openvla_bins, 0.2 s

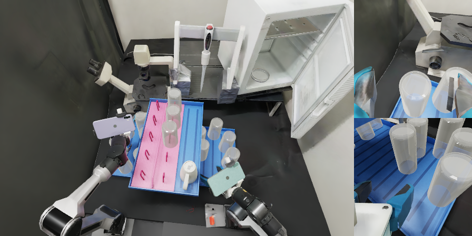R 155 260 931, -36 -23 91, 88 -39 25, 80. L -283 10 988, -24 -49 84, 96 -23 14, 90. Camera 993, -1 -56 -83

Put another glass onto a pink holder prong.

128 128 128 128 128 128 176 127 128 128 129 143 133 199
